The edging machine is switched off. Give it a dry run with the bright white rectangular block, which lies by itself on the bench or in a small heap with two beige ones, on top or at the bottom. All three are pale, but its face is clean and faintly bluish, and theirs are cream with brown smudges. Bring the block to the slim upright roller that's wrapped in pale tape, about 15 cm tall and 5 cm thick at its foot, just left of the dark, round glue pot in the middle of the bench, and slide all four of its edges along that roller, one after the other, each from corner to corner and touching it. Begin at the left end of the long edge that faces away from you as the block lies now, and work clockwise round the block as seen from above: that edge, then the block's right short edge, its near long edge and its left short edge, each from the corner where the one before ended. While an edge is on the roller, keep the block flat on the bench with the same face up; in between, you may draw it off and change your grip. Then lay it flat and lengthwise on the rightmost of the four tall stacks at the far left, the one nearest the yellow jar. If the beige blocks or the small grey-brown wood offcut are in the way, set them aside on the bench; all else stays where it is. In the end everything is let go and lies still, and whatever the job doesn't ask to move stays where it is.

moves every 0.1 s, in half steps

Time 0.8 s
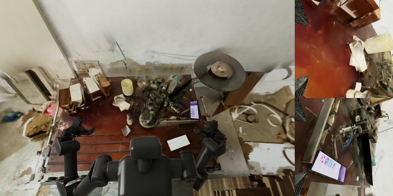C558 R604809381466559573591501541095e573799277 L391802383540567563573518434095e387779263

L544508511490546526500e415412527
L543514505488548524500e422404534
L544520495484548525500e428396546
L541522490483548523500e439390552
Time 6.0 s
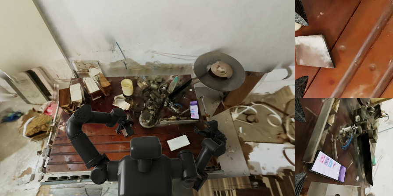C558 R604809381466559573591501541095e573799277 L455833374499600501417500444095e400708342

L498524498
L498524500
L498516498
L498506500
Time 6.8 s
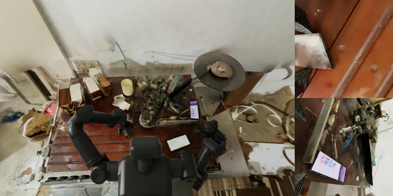C558 R604809381466559573591501541095e573799277 L455836374499600501417500444067e401710343

L498500500500500500491
L498500500500500500491
L498500500500498500491
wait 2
L498488498
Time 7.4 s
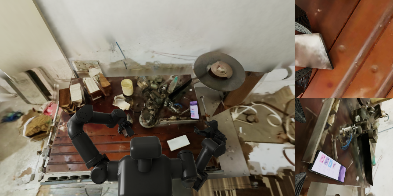C558 R604809381466559573591501541095e573799277 L454836374499600501417500444067e400709342

L498476500
L500462502
L502452502
L505466503
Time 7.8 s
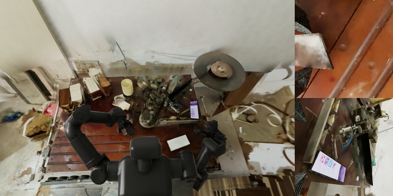C558 R604809381466559573591501541095e573799277 L454830374499600501417499444067e399706340

L505486503
hold
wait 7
L486498474500492500490
L472498448500482500490
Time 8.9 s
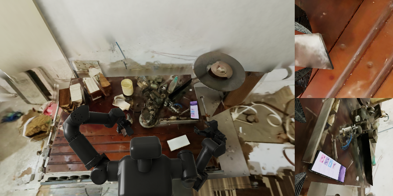C558 R604809381466559573591501541095e573799277 L452828371499600501420500440067e396705338

L465500431498478500490
L476500453500486500490
L477500455500486500490
L469498446500480500490
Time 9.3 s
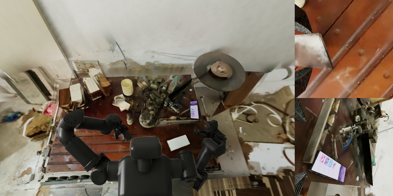C558 R604809381466559573591501541095e573799277 L447828361499600501429500430067e390704332

L465498431498478500490
L478500453500486500490
L479502455500488498490
L469502444500482498490
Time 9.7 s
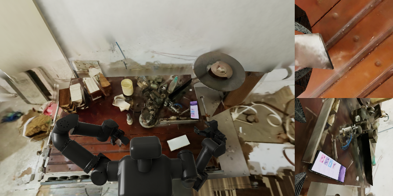C558 R604809381466559573591501541095e573799277 L441828350499600501438500422067e383705325

L465504433498478500490
L479502455498486500490
L481512456500486500490
L472522450502480500490
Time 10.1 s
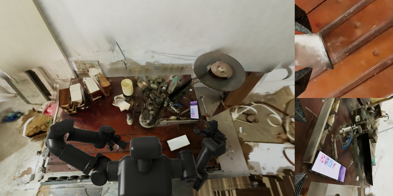C558 R604809381466559573591501541095e573799277 L435830341498600502449501414067e378708319

L469528432498478498490
L479518455498486500490
L493516481
L499522496
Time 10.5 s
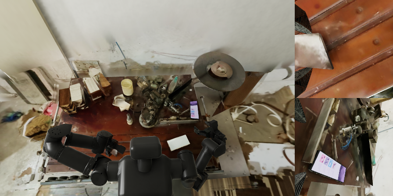C558 R604809381466559573591501541095e573799277 L432833334499600501456500410067e375711315

L500522498
L498518498
L498512500e508496515
L498510500e508494513
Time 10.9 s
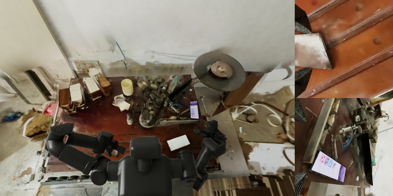C558 R604809381466559573591501541095e573799277 L432836333499600501456500410067e375713318

L498506500500500500528
L498504498498500500528
L498502498498500500523
L496502501500500500510
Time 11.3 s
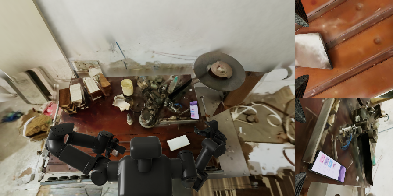C558 R604809381466559573591501541095e573799277 L432837333499600500456500410093e376713318

hold
hold
hold
hold
L500488500
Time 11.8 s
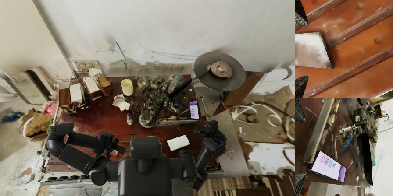C558 R604809381466559573591501541095e573799277 L432836333499600500456500410095e376712317

L500474500
L502458500
L500448500
L502464502
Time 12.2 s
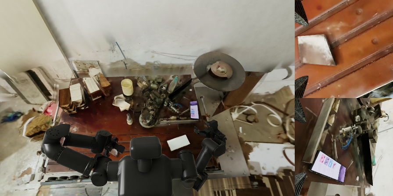C558 R604809381466559573591501541095e573799277 L432829333499600500456500410095e375707313

L501486504e504486497
L500500498
hold
hold
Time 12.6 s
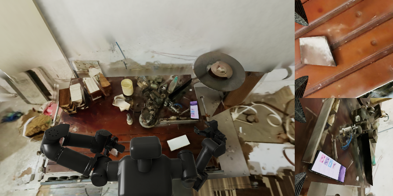C558 R604809381466559573591501541095e574799277 L432828334499600501456500410095e375706312

hold
R496498503499496496500e508498497
R487492506499482484500e531490491
R471488509497462468500e562476482
R452492503493446457500e589460476
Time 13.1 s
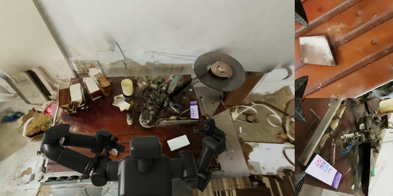C558 R599807383463565566582489557095e581795275 L432828333499600500456500410095e375705312

R430504493490430451500e605442475
R413526473484418448500e614426478
R405550446478412451500e615412486
R402568418475410457500e606402493
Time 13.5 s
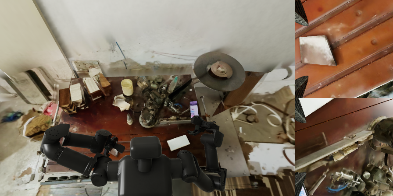C558 R581813377458584535529477593095e603781272 L432828333499600500456500410095e375705313

R416578392470414464500e594400504
R434578375467420473500e579404514
R454566378471432480500e560416519
R474550397475450486500e542434520
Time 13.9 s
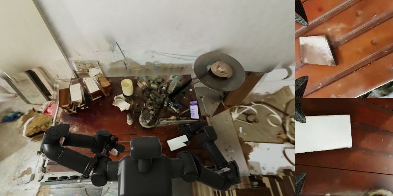C558 R568826354465594496475495597095e617764274 L432828333499600500456500410095e375705313

R487530431482470491500e525458514
R495512470493488497500e509482507
R499502492
hold
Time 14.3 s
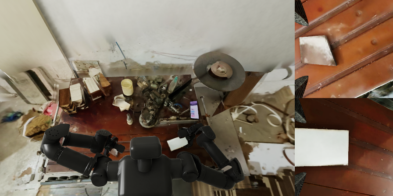C558 R567829348468594488467500594095e620760275 L432828333499600500456500410095e375705313

hold
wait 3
R502500502494500515500
R504500501489500530500
R515504508487504534500
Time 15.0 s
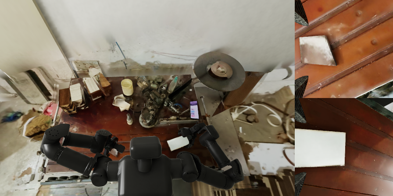C558 R566829347455587483465500594095e619761276 L432828333499600500456500410095e375705313

R515504508487506534500e505494521
R513504508487506534500e509490529
R519506505487502532500
R507522503491502520500
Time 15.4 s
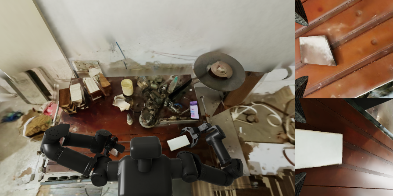C558 R568830348435572477467501594095e619761280 L432828333499600500456500410095e375705313

R495536505497502507500e497506519
R488532500e502498514
R495530497
R498516500
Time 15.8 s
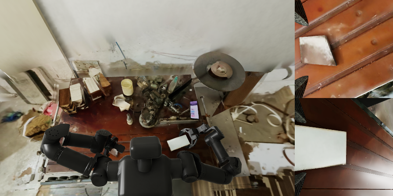C558 R566835347433571476467501594095e619763283 L432828333499600500456500410095e375705313

R498506500
R500502502500502500482
R500502502500502500482
R500502500500500500485
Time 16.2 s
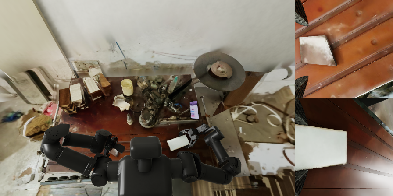C558 R566836348433571477467500594085e619763283 L432828333499600500456500410095e375705313

R500502500500500500493
R500502500500500500493
R500502500500500500493
R500500500500500500481
hold
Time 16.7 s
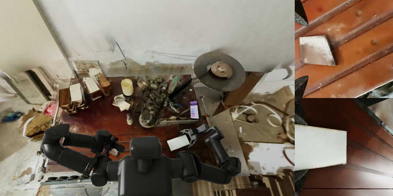C558 R566836348433571477467500594085e619762283 L432828333499600500456500410095e375705313

R500488500
R500478500e514472502
R502462500e520460501
R504456497
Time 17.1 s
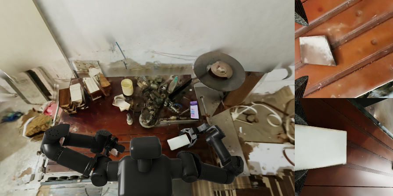C558 R566830348433570477468500595085e621759283 L432828333499600500456500410095e375705313

R502472498
R502492498
hold
hold
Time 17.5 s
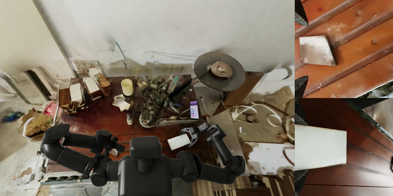C558 R566828348433571477467500594085e622756282 L432828333499600500456500410095e375705313

hold
R470498505498508500490
R441498509500516498490
R426498508500516500490
R447498500500510502490
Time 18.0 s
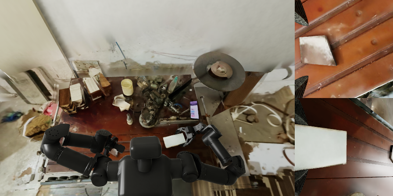C558 R556828350432571483477501597085e622756281 L432828333499600500456500410095e375705313

R448498502500510502490
R434500508500516500490
R422496508500516502490
R446494504500510502490
